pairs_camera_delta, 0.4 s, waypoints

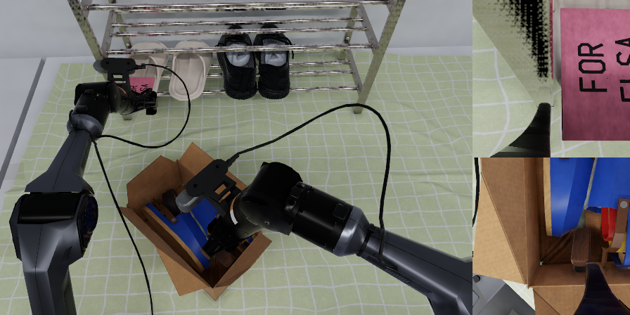R -15 121 616, -24 37 90, 68 -60 43, 34. L -252 -135 892, 2 -9 100, 100 3 -2, 85. Camera 777, 0 -54 -84

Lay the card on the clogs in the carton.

R: position x=-3 y=-18 z=-26 rotation rx=+2.9 ry=-3.6 rz=+2.2 grip=-1 | L: position x=-1 y=-2 z=-1 rotation rx=+0.5 ry=-0.1 rz=-0.1 grip=+1
